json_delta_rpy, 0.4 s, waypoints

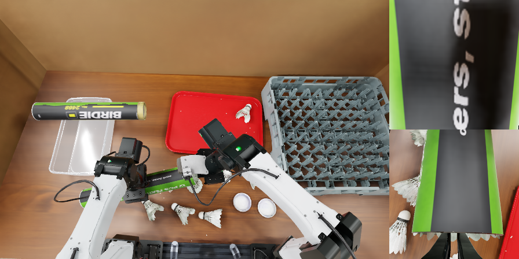R 233 42 198, -9 46 -88, 98 21 1, 8. L 200 228 123, -1 -5 -100, 98 18 -2, 67. Camera 75 54 891, 41 0 -91, 3 -100 1

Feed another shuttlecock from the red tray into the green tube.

{"right": {"position": {"x": 4.4, "y": -17.5, "z": 12.5}, "rotation": {"roll": -0.6, "pitch": 1.7, "yaw": -1.4}, "grip": 0.08}, "left": {"position": {"x": -0.2, "y": 0.2, "z": -0.1}, "grip": 0.28}}
